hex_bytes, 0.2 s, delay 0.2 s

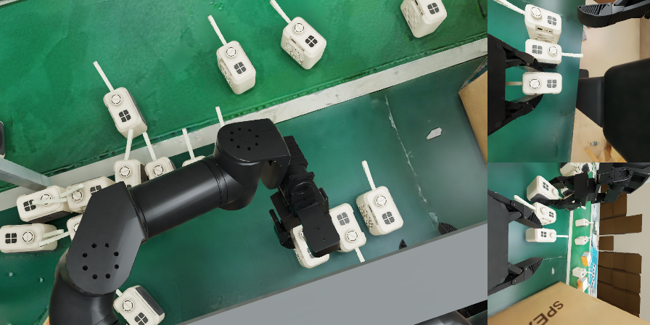R 318 1014 30, -34 50 80, 92 -1 40, 71. L 117 1071 30, 19 88 -43, -92 0 -39, 52. Camera 1150, 0 99 16, 100 0 0

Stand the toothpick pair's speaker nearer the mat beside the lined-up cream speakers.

8008008008008008003ED7FE7F68037FF8107EE522
